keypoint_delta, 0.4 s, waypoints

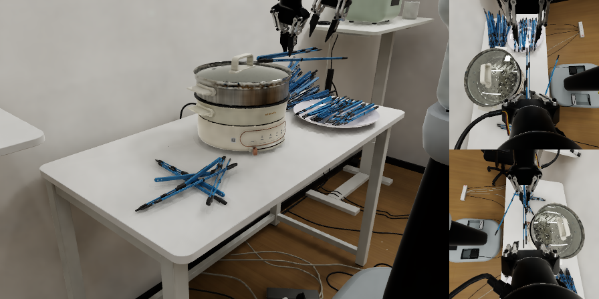R 257 153 1123, -34 93 -14, -72 -17 67, 50. L 158 179 1011, 6 94 33, 75 17 -63, 12. Camera 483, 0 40 92, 100 0 0

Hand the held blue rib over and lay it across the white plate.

R482498480498498499503501492 L510478512491498507509502493
